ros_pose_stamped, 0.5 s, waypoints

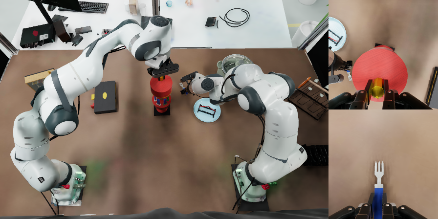R 571 -191 32, 45 22 -87, 45 -89 0, 15. L 442 -19 374, -1 0 -100, -30 95 0, 23. Camera -150 -28 1208, 44 -1 -90, -1 -100 0
right_pose: {position: {x: 0.5714, y: -0.1912, z: 0.0322}, orientation: {x: -0.940, y: -0.223, z: -0.252, w: 0.059}}
right_gripper: {position: 0.0154}
left_pose: {position: {x: 0.4419, y: -0.0192, z: 0.3739}, orientation: {x: 0.150, y: -0.989, z: 0.000, w: 0.004}}
left_gripper: {position: 0.0226}

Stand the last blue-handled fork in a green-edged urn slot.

right_pose: {position: {x: 0.5460, y: -0.1885, z: 0.0972}, orientation: {x: -0.960, y: -0.025, z: -0.196, w: 0.196}}
right_gripper: {position: 0.0002}
left_pose: {position: {x: 0.4420, y: -0.0193, z: 0.3738}, orientation: {x: 0.150, y: -0.989, z: 0.000, w: 0.004}}
left_gripper: {position: 0.0004}
